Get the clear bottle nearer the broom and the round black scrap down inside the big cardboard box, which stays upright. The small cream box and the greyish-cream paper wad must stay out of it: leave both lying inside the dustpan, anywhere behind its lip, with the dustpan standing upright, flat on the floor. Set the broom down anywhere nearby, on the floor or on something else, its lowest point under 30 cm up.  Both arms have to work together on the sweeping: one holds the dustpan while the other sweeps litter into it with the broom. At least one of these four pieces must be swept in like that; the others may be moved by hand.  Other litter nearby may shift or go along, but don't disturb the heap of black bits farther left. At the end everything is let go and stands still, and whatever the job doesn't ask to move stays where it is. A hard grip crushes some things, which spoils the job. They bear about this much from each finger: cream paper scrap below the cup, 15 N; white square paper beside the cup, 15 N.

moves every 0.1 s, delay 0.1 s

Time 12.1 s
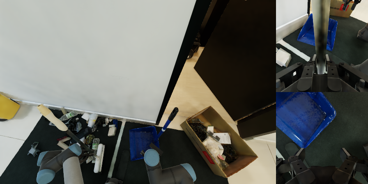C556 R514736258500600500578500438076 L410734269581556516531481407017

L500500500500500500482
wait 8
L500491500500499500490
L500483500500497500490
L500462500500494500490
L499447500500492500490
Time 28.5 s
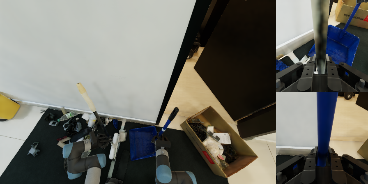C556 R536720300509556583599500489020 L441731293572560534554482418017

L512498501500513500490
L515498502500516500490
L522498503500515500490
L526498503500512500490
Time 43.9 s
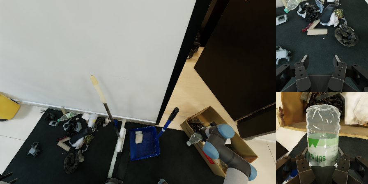C556 R616732301493599512551514415056 L284728232528583548587500450054

R579501558504505502490
R577503557505505503490
R575504556504505503490
R561518550503504503490
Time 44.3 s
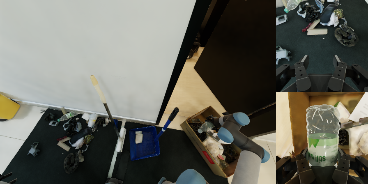C556 R644732322491598518546521413056 L284728232528583548587500450054

R548532544502503502490
R523558533
R508572527
R496572518
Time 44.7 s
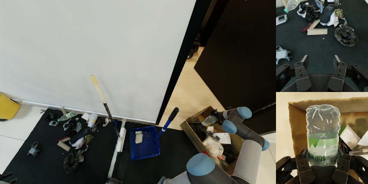C556 R659746337489597521542524412056 L284728232528583548587500450054

R495561515
R495544509
R495535507
R497519503
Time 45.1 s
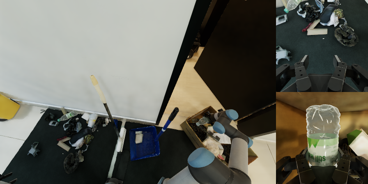C556 R657766343489597522542524413056 L284728232528583548587500450054

R498510501
R499503500
R499503500
hold
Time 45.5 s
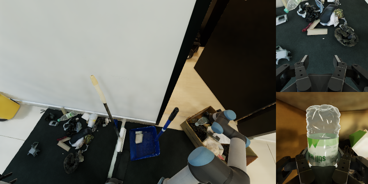C556 R657770343489597521542524412056 L284728232528583548587500450054

hold
hold
hold
R500499499500501500515
R500498499500501500515
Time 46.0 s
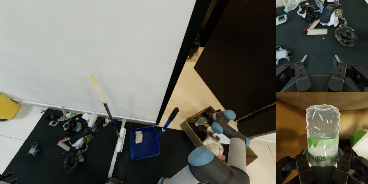C556 R657770343489597521542524412056 L284728232528583548587500450054

R501491498501500500515
R502484497501500500509
R505458491
R508436487
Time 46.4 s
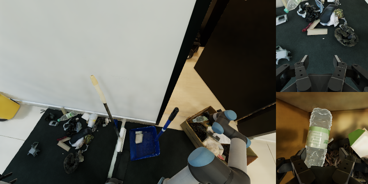C556 R657767342489597521541524412071 L284728232528583548587500450054

R500423477500499499500
R490427471500498498500
R464448458499495497500
R447467450498493497500
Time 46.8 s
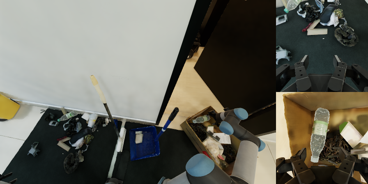C556 R655744334489597520543523413071 L284728232528583548587500450054

R430483443497491497500
R426486442497491496500
R423489440497491496500
R423489440497491496500
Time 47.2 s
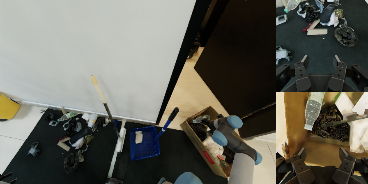C556 R630738313491598515553518417071 L284728232528583548587500450054

R423489441497490496500
R423490441497490496500
R423491441497490496500
R423491440496491497500
